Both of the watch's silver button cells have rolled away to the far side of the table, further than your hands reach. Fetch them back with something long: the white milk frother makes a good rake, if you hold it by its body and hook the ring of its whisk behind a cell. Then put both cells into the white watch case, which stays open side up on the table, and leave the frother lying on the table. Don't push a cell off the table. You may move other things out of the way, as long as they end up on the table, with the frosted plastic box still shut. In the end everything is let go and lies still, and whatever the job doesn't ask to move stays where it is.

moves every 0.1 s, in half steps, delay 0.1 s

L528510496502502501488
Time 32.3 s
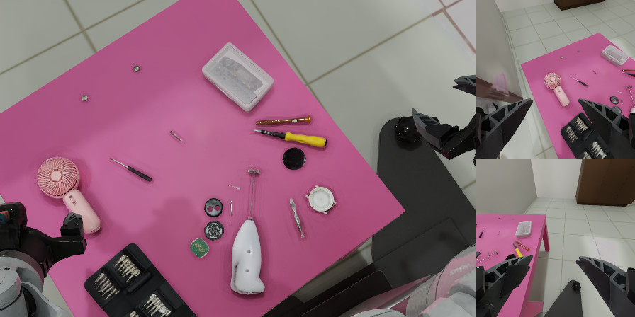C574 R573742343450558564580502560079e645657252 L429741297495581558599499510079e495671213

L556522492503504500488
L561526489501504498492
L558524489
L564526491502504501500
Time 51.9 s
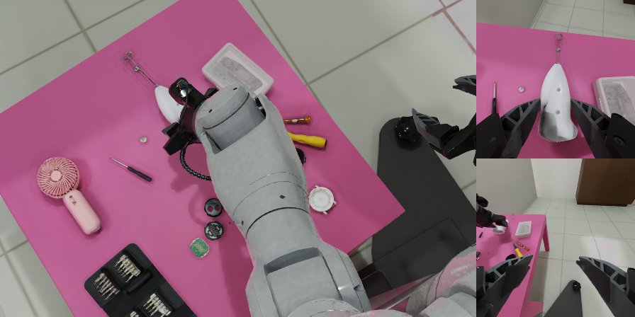C574 R573742343450558564580502560079e645657252 L476777348464586536572501569048e516676261

hold
L500504500498500496490
L501508498496498495490
L500508497
L501510496
L502508494
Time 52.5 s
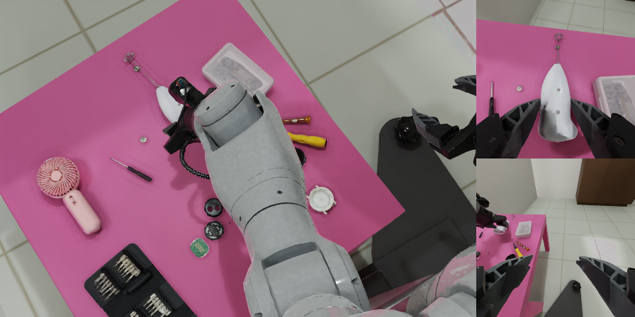C574 R573742343450558564580502560079e645657252 L476778348466587535572500569048e516676262

L504504495498498499490
L505502494
L506502489497500498490
L507502488
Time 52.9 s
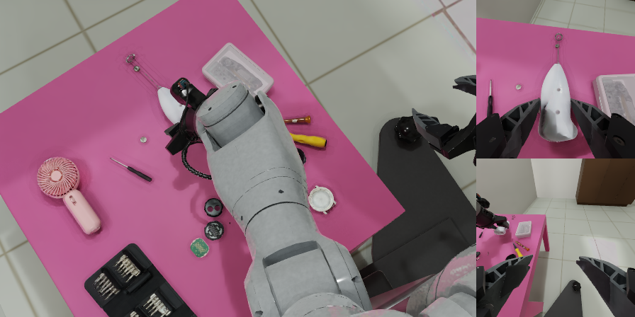C574 R573742343450558564580502560079e645657252 L477778348467588534572500569048e516676262

L508502486497498498490
L512504481
L516502479498500496490
L519504475
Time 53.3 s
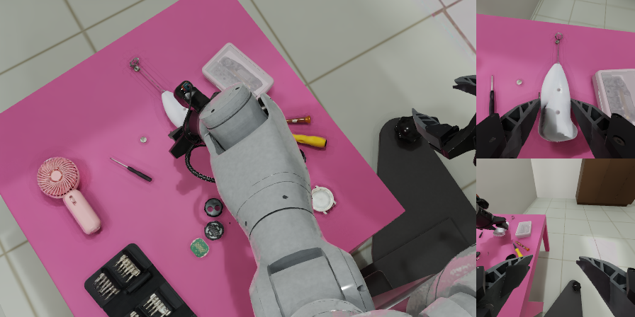C574 R573742343450558564580502560079e645657252 L480778345468589533572500569048e518677260

L520502470497498498490
L525504467
L527502471
L523502473
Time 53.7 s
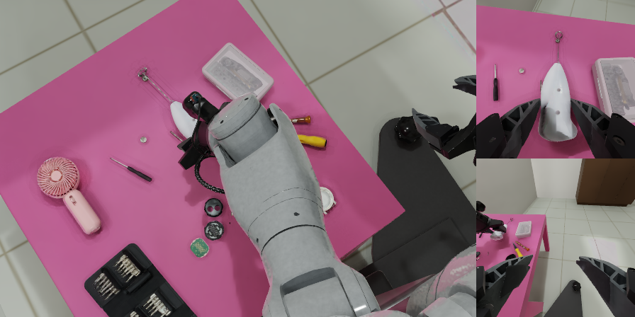C574 R573742343450558564580502560079e645657252 L484778340468589532571500570048e521678255

L513502482
L511502486497500498490
L511502486
L511502486
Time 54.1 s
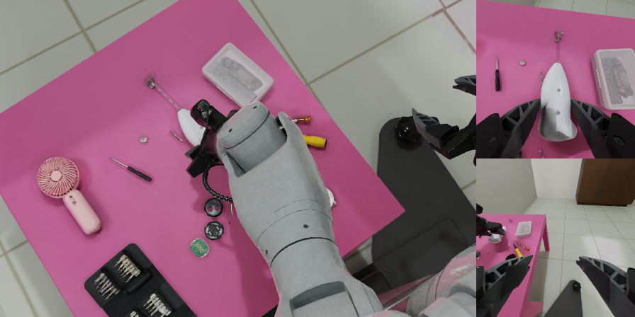C574 R573742343450558564580502560079e645657252 L486778338469590532571500570048e524678252

L511502486
L510502487
L507502490
L504502491
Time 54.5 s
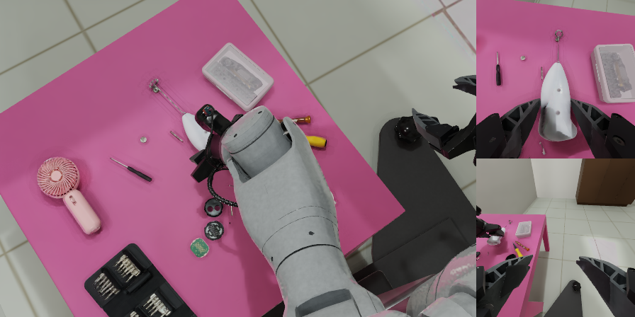C574 R573742343450558564580502560079e645657252 L488779336469590531571500570048e525679250

L507500490498500499490
L507500490
L505502494
L501502496
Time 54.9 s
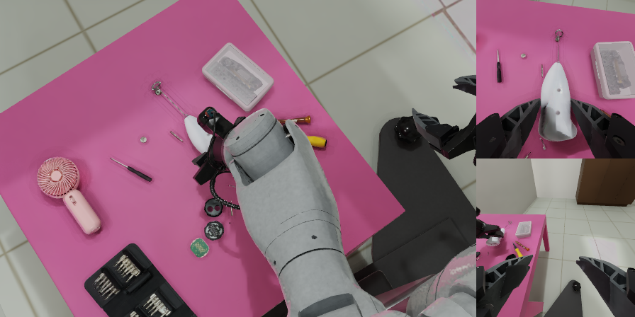C574 R573742343450558564580502560079e645657252 L489778335470590531571500570048e525679249

L501502496
L501502496
L501502496
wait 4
L497500498
L494500495
L500500490498500499490
L507500488
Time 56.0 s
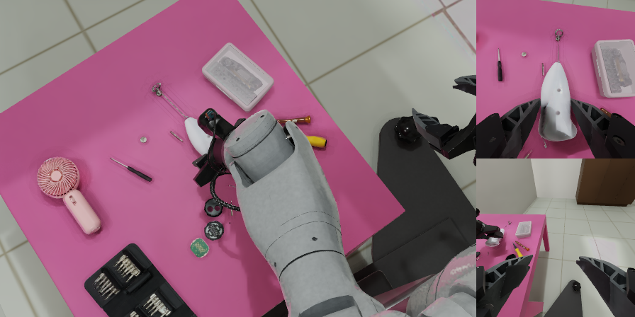C574 R573742343450558564580502560079e645657252 L489779334470590530572500570048e526679248

L515500484498500499490
L519500479
L527500475498500496490
L530500470
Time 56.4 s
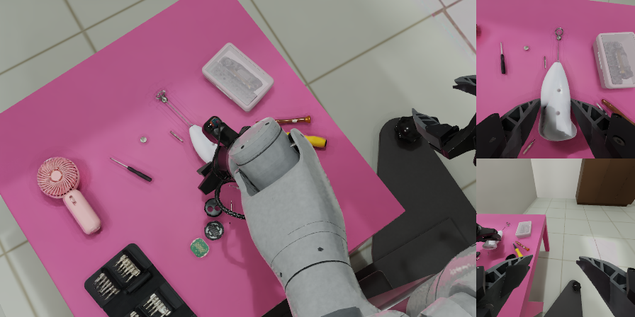C574 R573742343450558564580502560079e645657252 L492779329471591529572500570048e528679244

L534500465
L538500463498500499490
L525500477
L521498483
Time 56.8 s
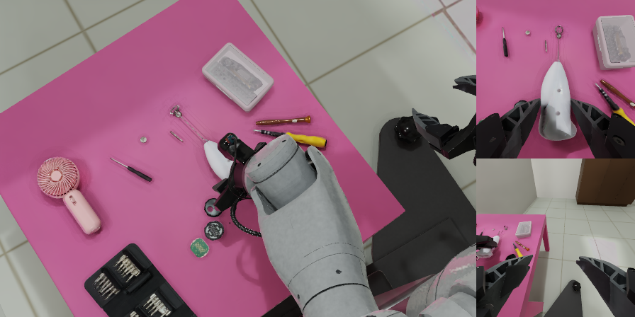C574 R573742343450558564580502560079e645657252 L499779323473592528571500570048e532678238

L519498482498500499490
L515500486
L509498494
L509498494
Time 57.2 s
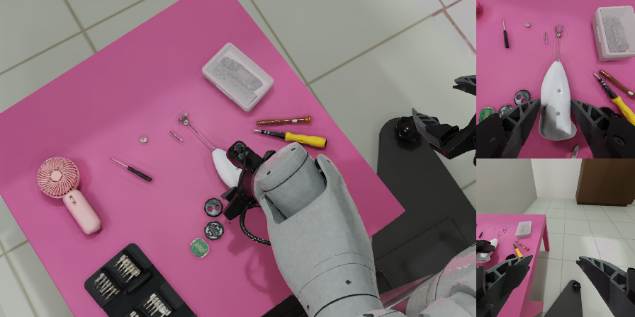C574 R573742343450558564580502560079e645657252 L501779320473592527572501570048e534678236

L505496496
L500492503
L495476506
L497464508e500500487
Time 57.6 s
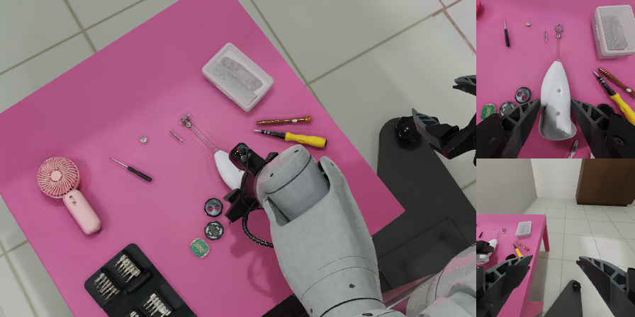C574 R573742343450558564580502560079e645657252 L502777319473593527572501570048e534678235

L498474506e497500490
L498490503
hold
hold
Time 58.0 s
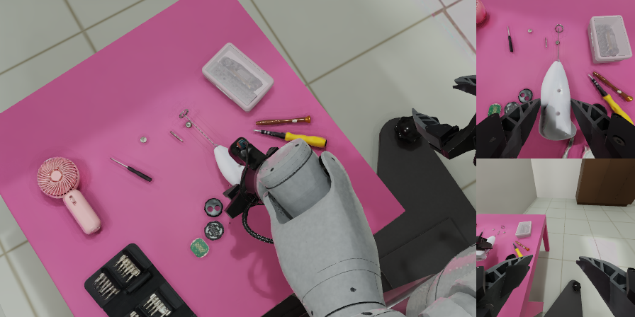C574 R573742343450558564580502560079e645657252 L502774320473592527571500570048e534678234

hold
L495504519502506501490
L494510538505512504490
L491520558508516506490
L491526561508516506490
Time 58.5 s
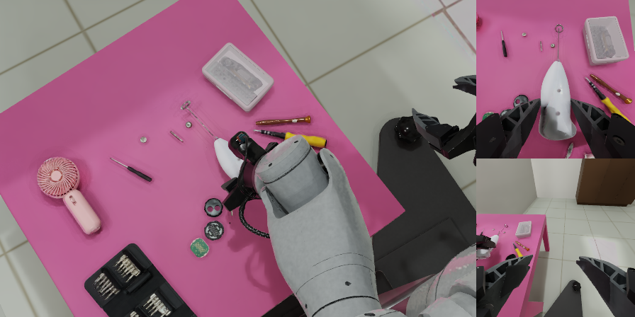C574 R573742343450558564580502560079e645657252 L501776326473591532576500565048e531678237

L493518542506512505490
L495514519
L499516504
L499514502
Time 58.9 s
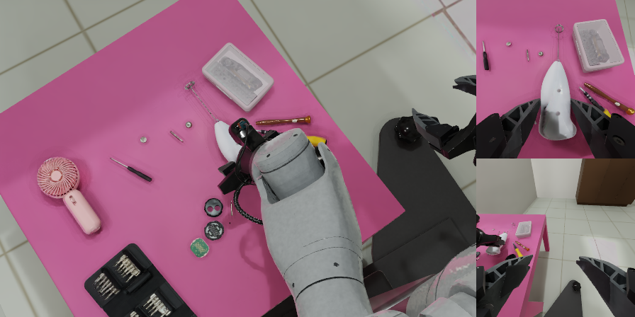C574 R573742343450558564580502560079e645657252 L500780331473590535579500561048e527679241

L499508502
L499504504
L499502504
L499500504500500500516
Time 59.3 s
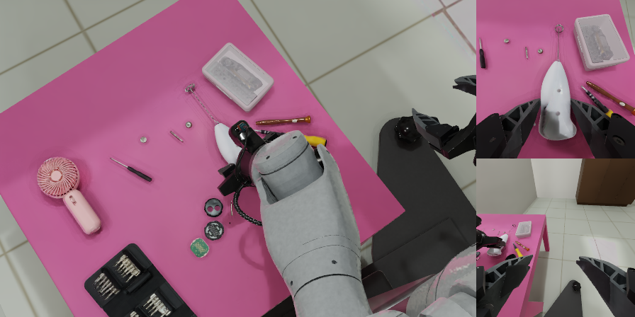C574 R573742343450558564580502560079e645657252 L500781331473590535579500561048e527679242

L500500503500500500516
L499500504500500500514
hold
hold
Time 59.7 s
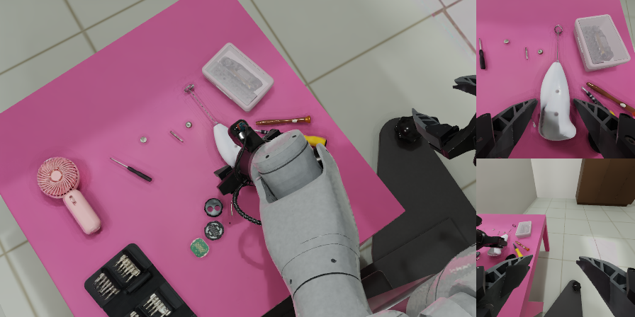C574 R573742343450558564580502560079e645657252 L500781331473590535579500561062e527679242

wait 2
L500488500
L500476500
L498460499
L500450497
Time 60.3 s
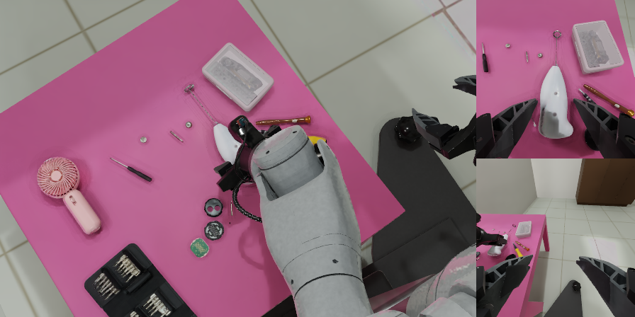C574 R573742343450558564580502560079e645657252 L500777332473590535580500560062e528679241

L498468499
L498490499
L499502494
L499502494
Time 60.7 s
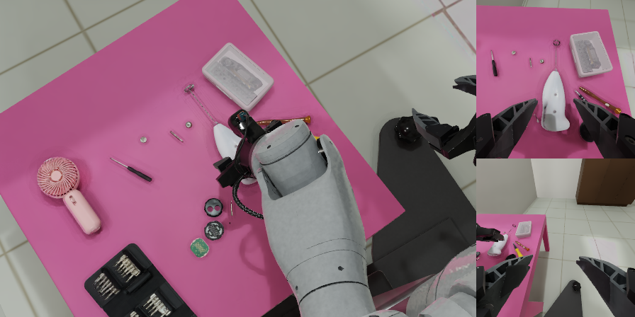C574 R573742343450558564580502560079e645657252 L500773332473589536580500560062e529679239

L500500497
hold
hold
L478496513498512499460
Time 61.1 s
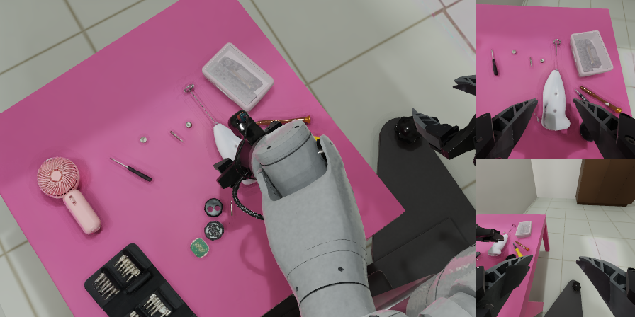C574 R573742343450558564580502560079e645657252 L500773332473590535579500561062e527679239

L457494527496524499460
L437492540497532500472
L443498545496536499491
L441508541494536501500
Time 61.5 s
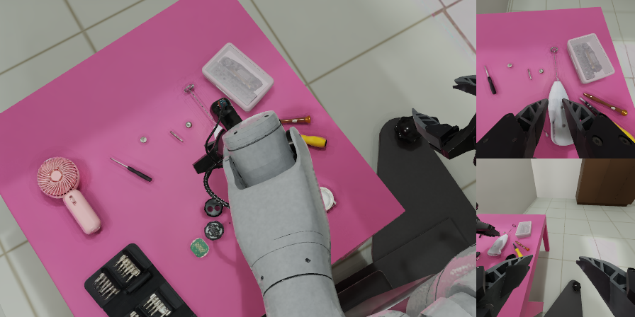C574 R573742343450558564580502560079e645657252 L491772337483591537590499543023e516679243

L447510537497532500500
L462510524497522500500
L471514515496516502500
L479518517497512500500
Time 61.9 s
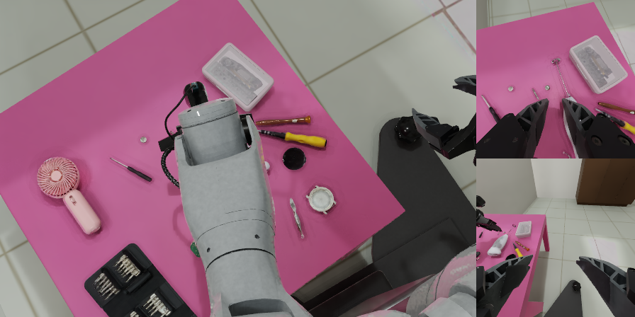C574 R573742343450558564580502560079e645657252 L484775343490592537596499527023e503677250

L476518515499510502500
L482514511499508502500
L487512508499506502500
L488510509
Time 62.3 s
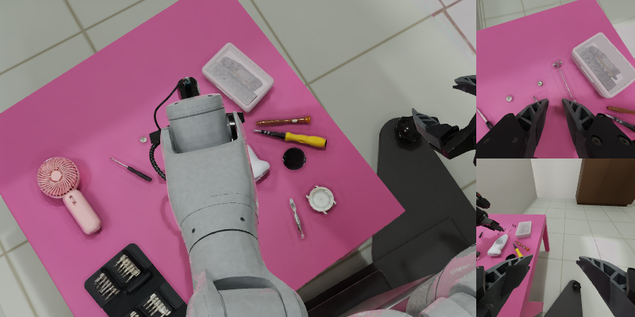C574 R573742343450558564580502560079e645657252 L480778345492593537598500522023e500676255

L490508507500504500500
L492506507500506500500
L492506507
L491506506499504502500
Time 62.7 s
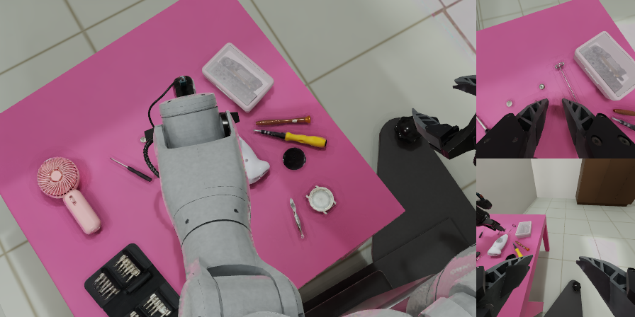C574 R573742343450558564580502560079e645657252 L478780346493593537598500520023e498674258

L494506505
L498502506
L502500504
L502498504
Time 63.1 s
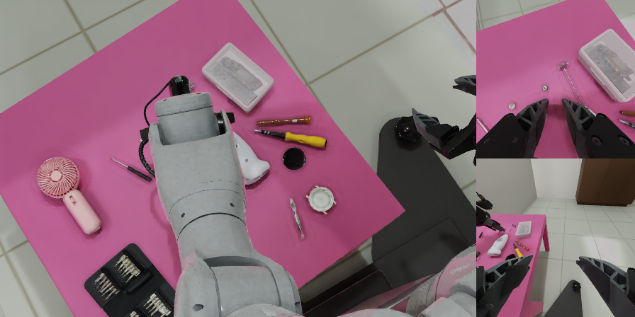C574 R573742343450558564580502560079e645657252 L477780346493593536598500519023e498674260

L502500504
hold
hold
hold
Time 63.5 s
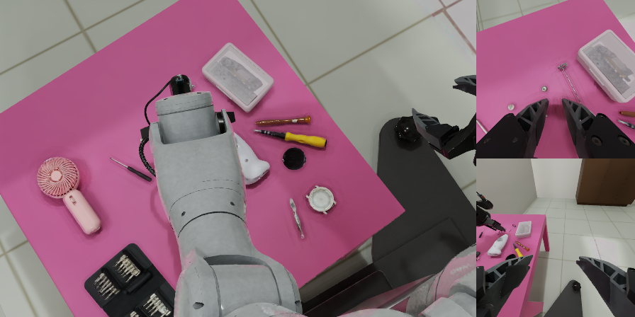C574 R573742343450558564580502560079e645657252 L477780347493593537598500519023e498674260

hold
L490498507504492501500
L483498512507486500500
L482500511507484500500
L486502505503490500500
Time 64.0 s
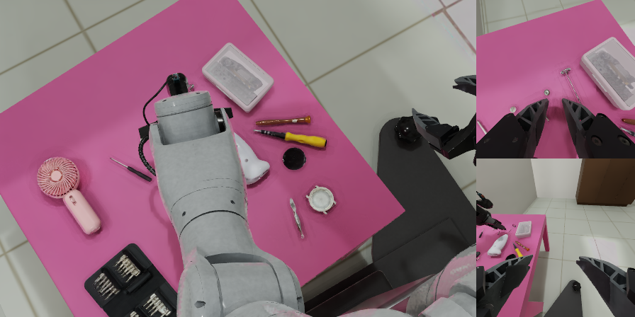C574 R573742343450558564580502560079e645657252 L475780349489591540597500525023e499674261

L489500504503492500500
L488498506504490501500
L488500506503490502500
L489502504502492501500
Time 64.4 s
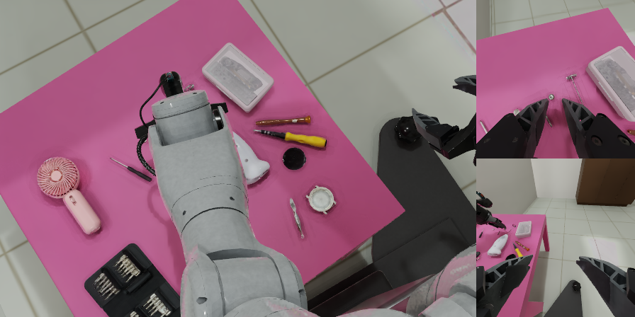C574 R573742343450558564580502560079e645657252 L473780350486590541595501530023e499673262

L489500504503492500500
L488498506504490501500
L490500503503492500500
L497502500
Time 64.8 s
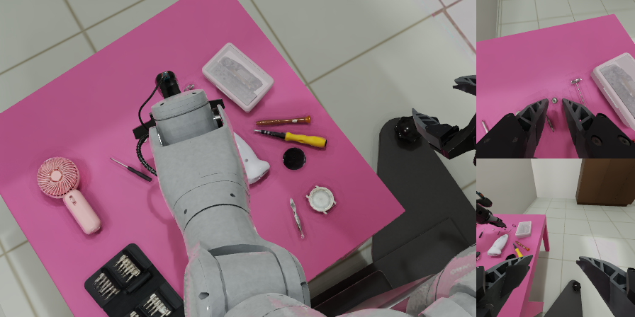C574 R573742343450558564580502560079e645657252 L472780351484589542594500535023e500673263

L496500499
hold
hold
L498504499
L500508500
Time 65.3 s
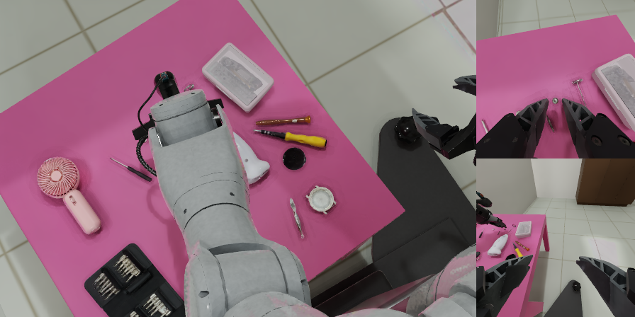C574 R573742343450558564580502560079e645657252 L471780351484589542593500536023e500673264

L500508500
L500506500
L500506500
L500506500
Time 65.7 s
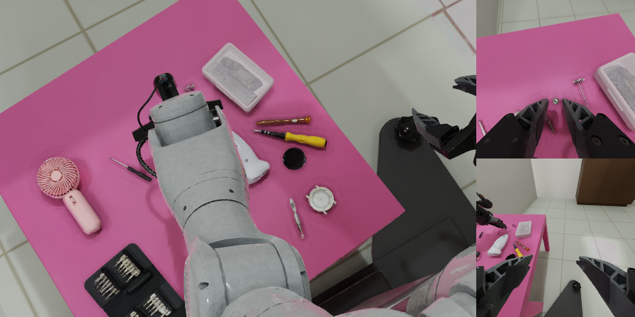C574 R573742343450558564580502560079e645657252 L471782351484589542593499536023e500673265

L502504501
hold
hold
L501502498
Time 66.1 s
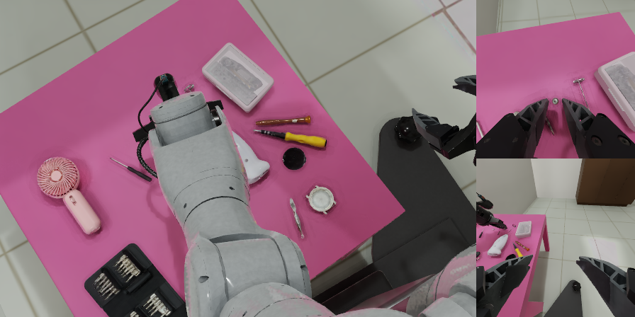C574 R573742343450558564580502560079e645657252 L471782351484589542593499536023e500672266

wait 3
L500502500
L500502500
L500502500
hold
hold
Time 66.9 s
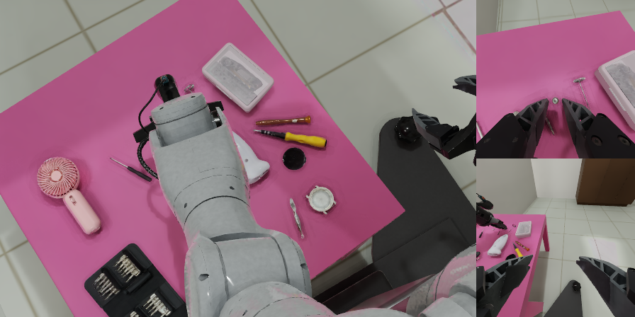C574 R573742343450558564580502560079e645657252 L471783351484589542593500536023e500672266

L499502502
hold
hold
L500502500
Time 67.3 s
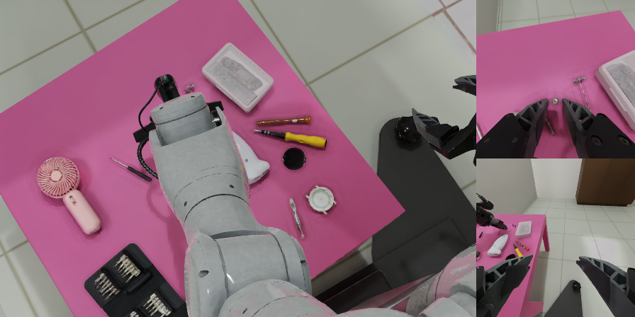C574 R573742343450558564580502560079e645657252 L471783351484589542593500536023e500672267

hold
L501502498
L500502500
hold
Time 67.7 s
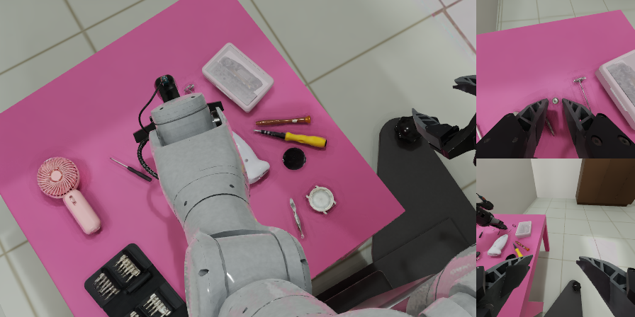C574 R573742343450558564580502560079e645657252 L471783351484589542593500536023e500672267

hold
L501504498
L501504498
L501504496
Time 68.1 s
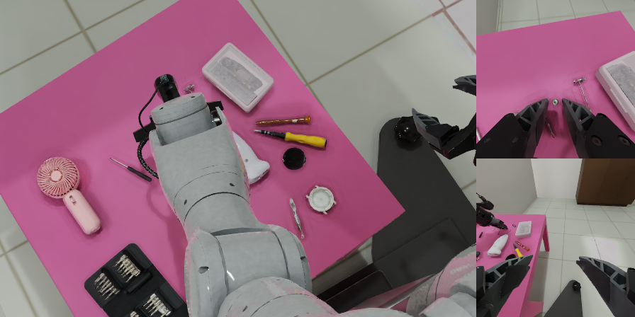C574 R573742343450558564580502560079e645657252 L471783351484589542593500536023e500671268

L500504497
L500504497
L500500500
hold
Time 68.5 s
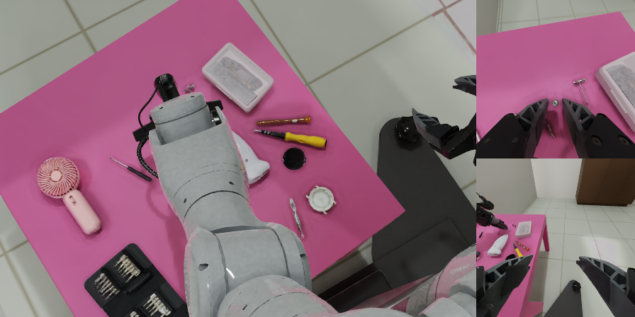C574 R573742343450558564580502560079e645657252 L471783352484589543593499536023e500671268

hold
hold
hold
L500500500500500500485
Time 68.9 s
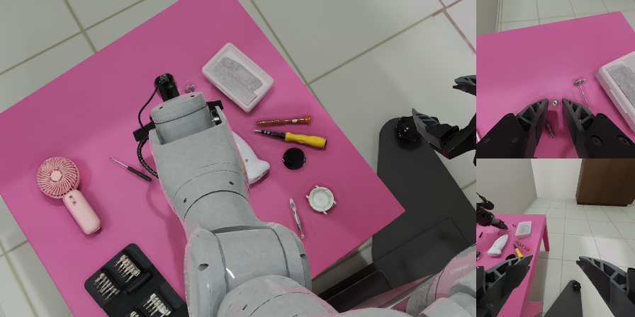C574 R573742343450558564580502560079e645657252 L471783352484589543593499536023e500671268

L500500500500500500485
L498500499500500500492
hold
hold
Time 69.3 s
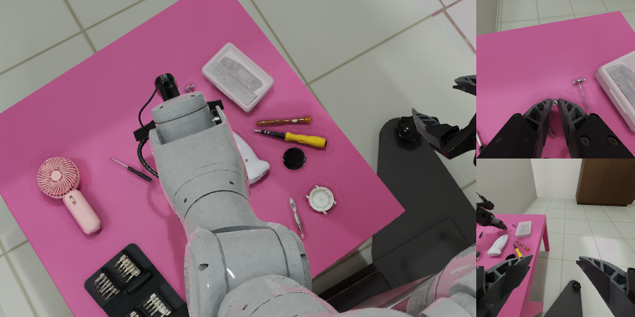C574 R573742343450558564580502560079e645657252 L471783352484589542593499536010e500671267

hold
L500496500
L500492500
L497478500
L497466500
L496474502
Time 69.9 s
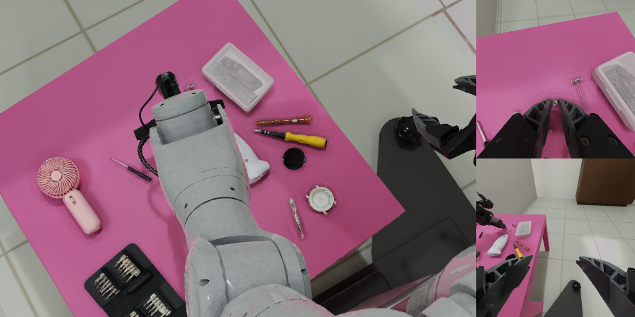C574 R573742343450558564580502560079e645657252 L472780351485590542594500535010e500673265

L498490503
hold
L496498502
L496498502
hold
L522492484500504500500
L546484469502508501500
